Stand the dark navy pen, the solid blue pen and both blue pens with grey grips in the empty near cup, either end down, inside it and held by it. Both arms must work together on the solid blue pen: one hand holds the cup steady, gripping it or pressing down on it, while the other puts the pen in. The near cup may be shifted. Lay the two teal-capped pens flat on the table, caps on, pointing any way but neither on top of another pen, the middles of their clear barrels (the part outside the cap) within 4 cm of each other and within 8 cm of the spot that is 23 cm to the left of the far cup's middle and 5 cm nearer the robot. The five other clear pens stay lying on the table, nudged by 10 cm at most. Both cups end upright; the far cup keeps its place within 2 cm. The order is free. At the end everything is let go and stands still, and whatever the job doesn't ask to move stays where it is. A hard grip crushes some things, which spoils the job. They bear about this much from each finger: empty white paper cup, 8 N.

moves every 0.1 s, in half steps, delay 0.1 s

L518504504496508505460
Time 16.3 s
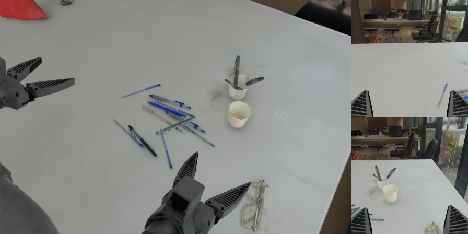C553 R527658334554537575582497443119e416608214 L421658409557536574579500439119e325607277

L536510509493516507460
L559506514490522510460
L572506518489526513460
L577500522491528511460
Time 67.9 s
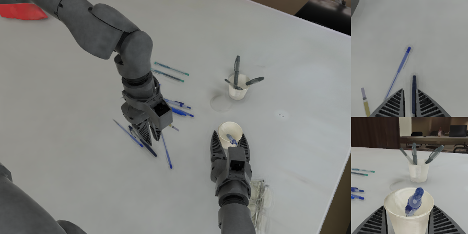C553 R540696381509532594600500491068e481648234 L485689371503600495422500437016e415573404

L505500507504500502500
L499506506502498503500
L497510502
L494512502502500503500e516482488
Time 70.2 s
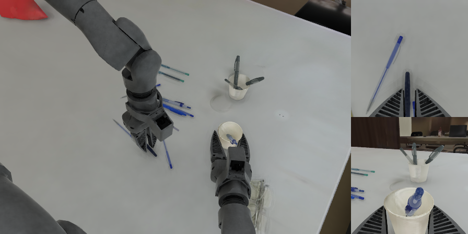C553 R540696381509532594600500491068e481648234 L482699372496600498422496437016e424566398

L512506506
L514506510
L512502506
L504500502e507488493
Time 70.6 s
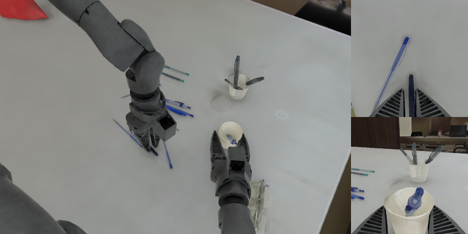C553 R540696381509532594600500491068e481648234 L484700373497600499422497437016e426565397

L494500509e500484497
L492498516
L488498518
L486500515
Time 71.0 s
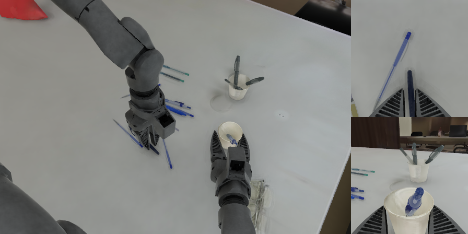C553 R540696381509532594600500491068e481648234 L483700375497600499422497437016e426563396

L493500510500502500495
L498498504502502499495
L499498498500500500495
L500498500500500500495
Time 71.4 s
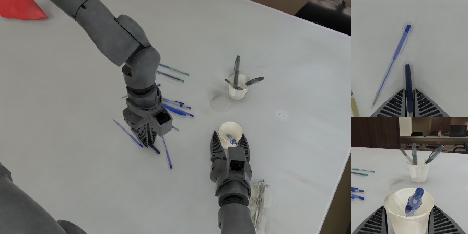C553 R540696381509532594600500491068e481648234 L482700377497600499422497437010e424563397

L500498497500500500495
L500500497500500500495
L499500498500500500495
L499500498500500500495
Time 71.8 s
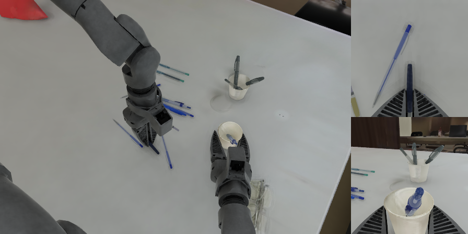C553 R540696381509532594600500491068e481648234 L482700377497600499422497437008e424562397

L500488500500500500507e501482494
L500478500
L504452502
L502432499
L500452503
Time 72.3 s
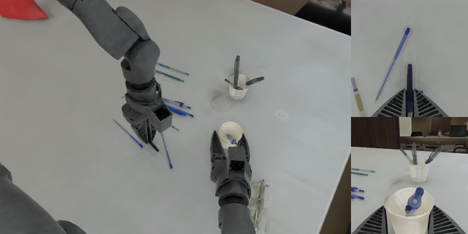C553 R540696381509532594600500491068e481648234 L482694377497600499422497437008e423558397

L499484506
hold
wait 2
L515490497494500492500
L533482494487500482500
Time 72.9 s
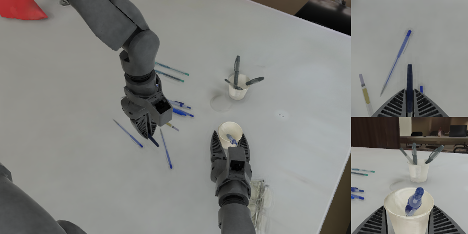C553 R540696381509532594600500491068e481648234 L482690377497600499422497437008e422554397

L557472494480498472500
L568468499480496468500
L569468497478496466500
L567468494477498465500
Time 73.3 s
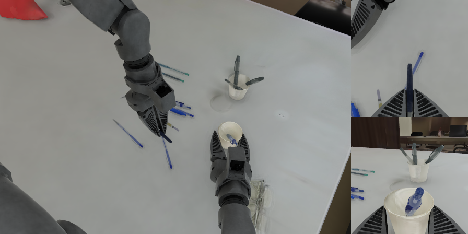C553 R540696381509532594600500491068e481648234 L493684375516598485423503436008e410555404

L567468494477498465500
L565470495477496467500
L565472495477496467500
L568472499477496465500e452564519
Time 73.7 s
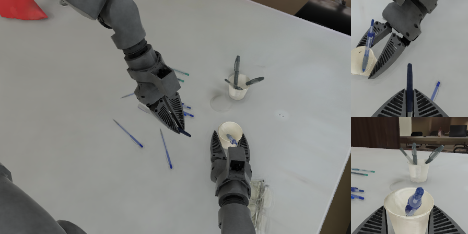C553 R540696381509532594600500491068e481648234 L506678373539587470425511434008e399562409

L565474498476496466500e459570515
L559482497475496469500
L561480496477498467500
L563478495477498467500
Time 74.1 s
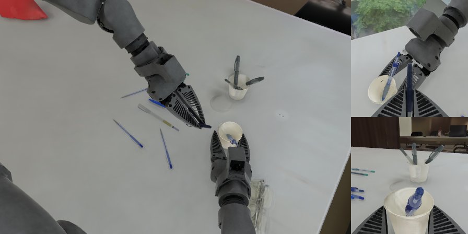C553 R540696381509532594600500491068e481648234 L520671372559569458430517431008e392574412

L563480495477496467500
L564482494477496467500
L564484489477498467500
L564484489477498467500e530596474
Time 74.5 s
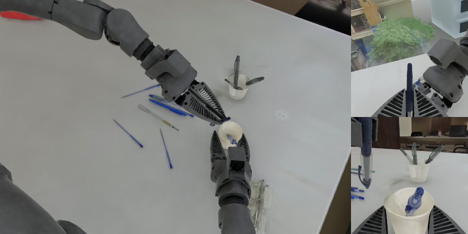C553 R540696381509532594600500491068e481648234 L533665371573546450436521426008e394588410

L554502489479498471500e539600465
L544528489480498475500
L524544495488500486500
L509548499495502496500
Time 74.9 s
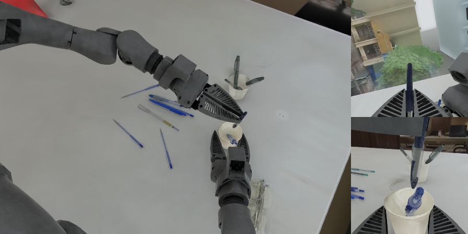C553 R540696381509532594600500491068e481648234 L544665371581523446442524422008e401604404

L502538503
L502528503
L500522503
L500518503
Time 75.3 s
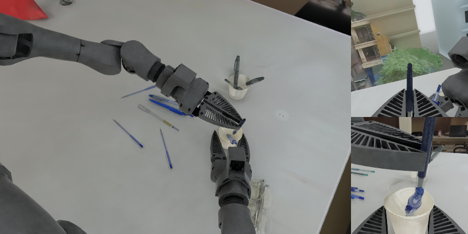C553 R540696381509532594600500491068e481648234 L545672372581522445441523422008e406610400

L501514502
L501510502
L501510502
L501510502
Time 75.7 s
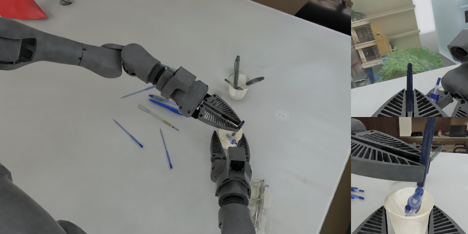C553 R540696381509532594600500491068e481648234 L544676373581522445441523422008e409612398

L501510502
L500510503
L500506500
hold
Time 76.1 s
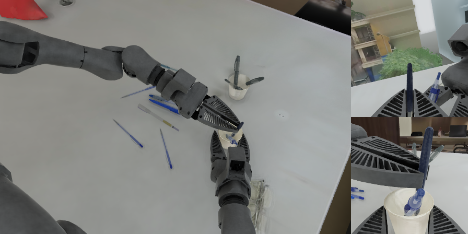C553 R540696381509532594600500491068e481648234 L544678373581522445441523422008e410613396

hold
hold
L500498500499498498514
L501498502499498498514
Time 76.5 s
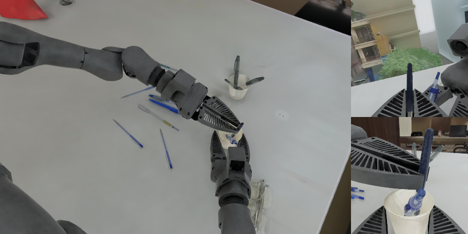C553 R540696381509532594600500491068e481648234 L544678373581522445441523422008e410613396

L501498502500500500509
hold
hold
hold
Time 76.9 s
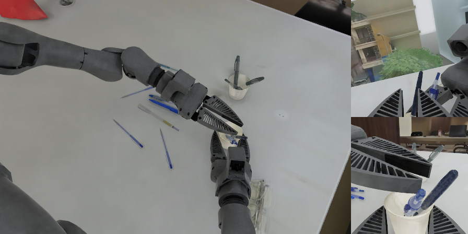C553 R540696381509532594600500491068e481648234 L544678373581522445442523422021e410613396

hold
L489488508500500500495
L478476513500500500495
L464472525502498506494
L456476531505496511500
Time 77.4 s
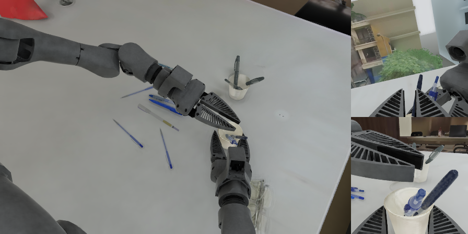C553 R540696381509532594600500491068e481648234 L541675374581522445441522422015e405610400

L456490541511492522500
L458508544514490534500
L460512548517490537500
L462510547515490536500e465432523
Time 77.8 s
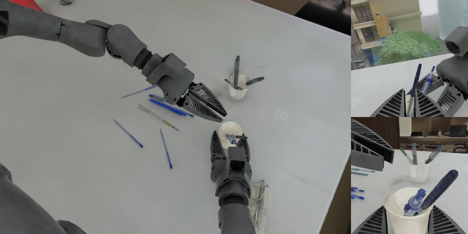C553 R540696381509532594600500491068e481648234 L533674381578540451442517420013e393598408

L464510545515490536500e477440516
L462512544515490536500
L464510543515490536500
L464512543517490537500
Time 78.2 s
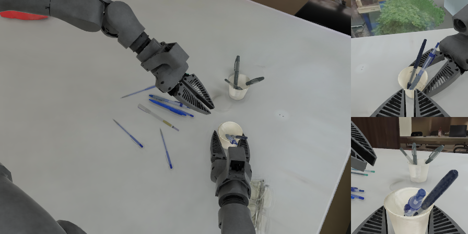C553 R540696381509532594600500491068e481648234 L525677389567564462444509418013e390586411

L465514540517490537500
L466514539515492536500
L465516537515492536500
L465516537515490536500
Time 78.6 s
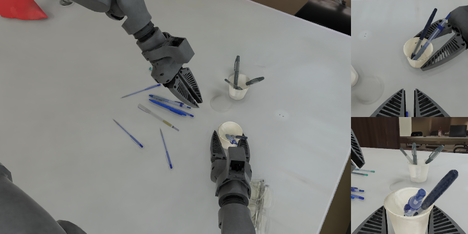C553 R540696381509532594600500491068e481648234 L517681398550583474448504415013e397575411

L465516537514490537500e565472478
L465518537514492537500e575478471
L466520539515492536500
L467520536515492536500
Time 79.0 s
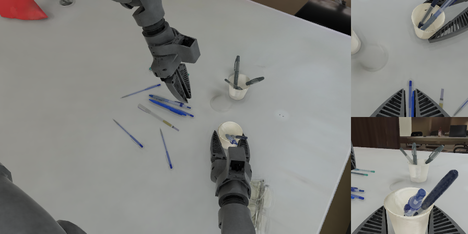C553 R540696381509532594600500491068e481648234 L510684404531594483453499412013e408569407

L483510524511496522500
L489508520509496516500
L480514524509496520500
L483512522508496519500
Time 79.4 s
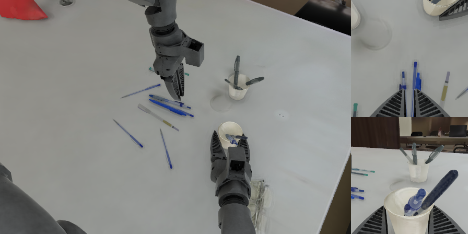C553 R540696381509532594600500491068e481648234 L504688410511599492458497409013e422566399

L490508517508496514500
L494506512506498508500
L496506508503500505500
L494510509503500505500
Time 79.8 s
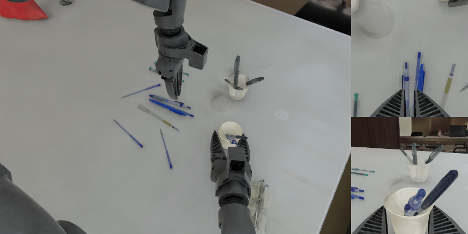C553 R540696381509532594600500491068e481648234 L502690412503600495461497408013e430567393

L494512509
L495512506503500505500
L494514509502500506500e522504479
L496514505
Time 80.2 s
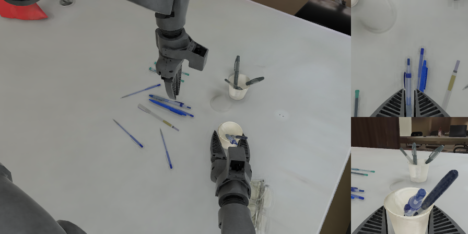C553 R540696381509532594600500491068e481648234 L500692414499600497462497408013e432567391

L501506502501500502500
L500504503
hold
L498504501
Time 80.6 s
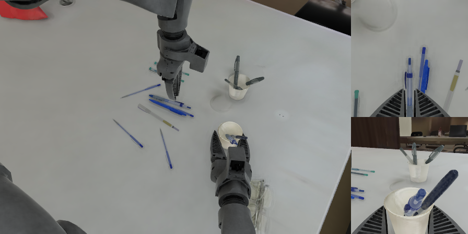C553 R540696381509532594600500491068e481648234 L501692414498600498462497408013e434568389

L497504500
L496504501
L497502502
hold
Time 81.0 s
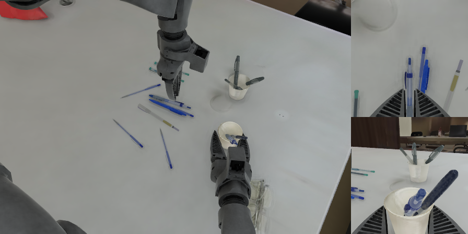C553 R540696381509532594600500491068e481648234 L501693414498600498462497408013e435568389

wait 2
L502512499
L503522498
L504528499
L503528500
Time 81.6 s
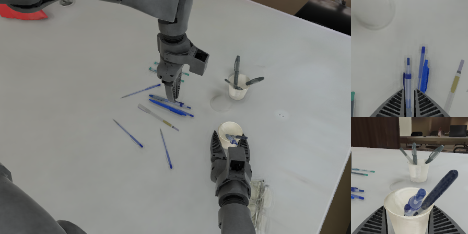C553 R540696381509532594600500491068e481648234 L500695414498600497462497408013e435570388

L502522503
L502516503
L503512505
L502508503
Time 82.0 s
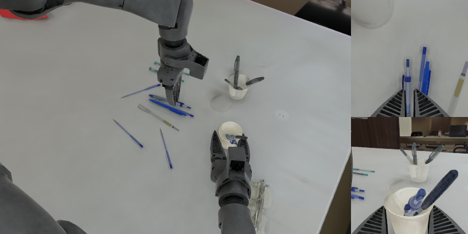C553 R540696381509532594600500491068e481648234 L500699414498600497462496408012e436572388

L501508502502500499495
L502502503502500499495
L500502500500500500495
L500496500500500500495
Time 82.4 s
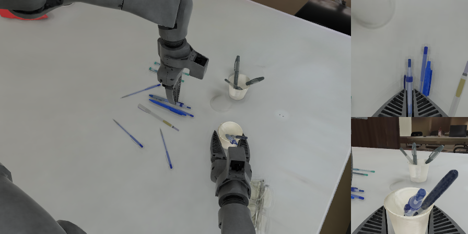C553 R540696381509532594600500491068e481648234 L501699414498600498462497408007e436572388

L499496498500500500495
L500498500500500500507
hold
L501486502
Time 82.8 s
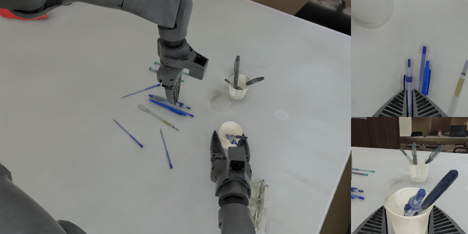C553 R540696381509532594600500491068e481648234 L500699414498600498461497408006e435572388

L503474500
L502448499
L502428499
L504448502
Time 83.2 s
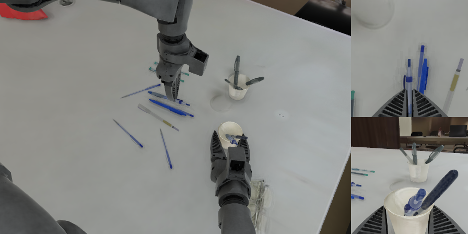C553 R540696381509532594600500491068e481648234 L500693414497600498461497408006e435569389

L506478501
L505494497
L504496495
L503496498
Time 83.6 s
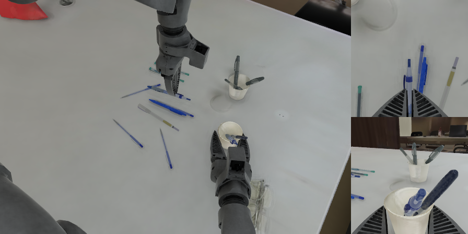C553 R540696381509532594600500491068e481648234 L500689414497600498461497408006e434565389

L503496498
L503496498
hold
hold
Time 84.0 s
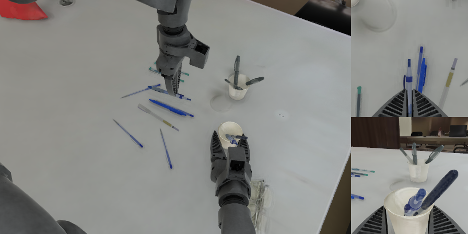C553 R540696381509532594600500491068e481648234 L500688414498600498461497408006e434565389

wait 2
L502516506
L504530509
L502526506
L501524504500500500500
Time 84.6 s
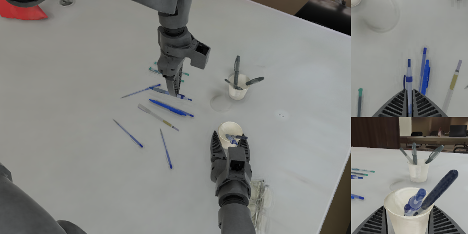C553 R540696381509532594600500491068e481648234 L501690415498600498462497408006e435567389

L501526509
L501526509
L499522506
L498518504
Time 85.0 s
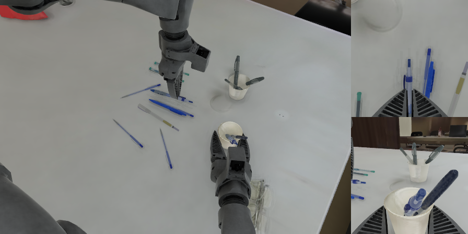C553 R540696381509532594600500491068e481648234 L502694416499600497463497407006e436570388

L498514504
L498514504
L498514504
L497516502
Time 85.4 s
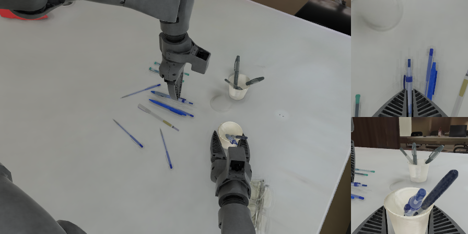C553 R540696381509532594600500491068e481648234 L502697416499600497462497407006e437572387

L498514501
L497508502503500500514
L497504502503500500510
L498502501500500500505
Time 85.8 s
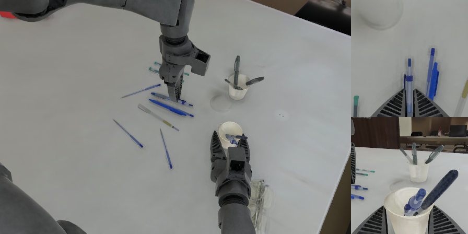C553 R540696381509532594600500491068e481648234 L502698416499600498462498407013e437573386

hold
hold
hold
hold
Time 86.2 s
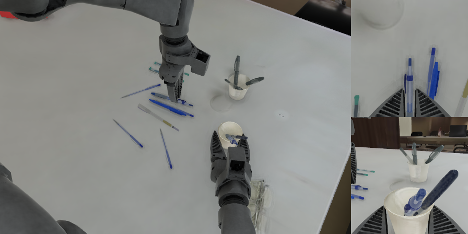C553 R540696381509532594600500491068e481648234 L502698417499600498463498407015e437573386

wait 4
L498506501
L500510503
L500510503
L500508503
L500506503501502502495
